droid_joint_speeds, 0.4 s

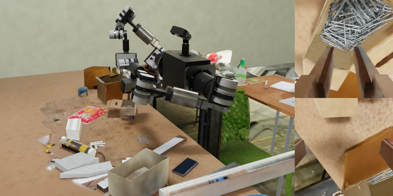R joints 45 63 -17 -109 129 83 7, 289 -307 229, -1 0 -100, 92 -40 -1, 73. L joints -16 109 1 -73 75 -63 -12, 315 -147 128, 0 -44 -90, 98 16 -7, 18. Camera 857 1677 822, -32 -88 -34, -94 34 0

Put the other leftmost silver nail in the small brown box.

[0.00, 0.00, 0.00, 0.00, 0.00, 0.00, 0.00, 0.00, -0.14, -0.48, 0.05, -0.57, -0.09, -0.21, -0.35, 0.76]
